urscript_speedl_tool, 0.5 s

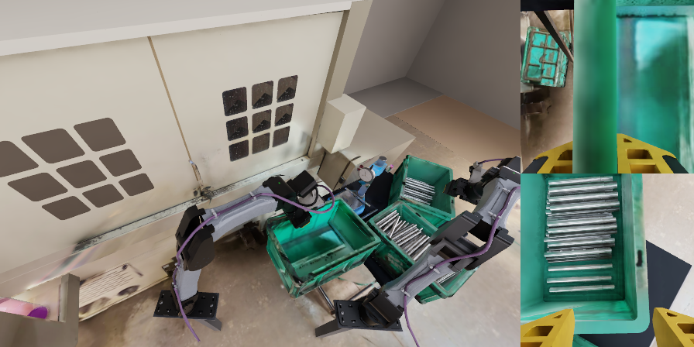R 755 633 459, 27 84 47, 86 0 -51, 49. L 157 666 368, 44 89 11, 41 -9 -91, 8. Camera 858, 1 75 66, 100 -1 0

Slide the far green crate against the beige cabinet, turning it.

speedl(in_tool([-0.008, 0.061, 0.001, -0.01, 0.01, 0.01]), a=5) # right
rq_move(119) # right
speedl(in_tool([0.000, 0.000, 0.000, 0.00, 0.00, 0.00]), a=5) # left
rq_move(255) # left
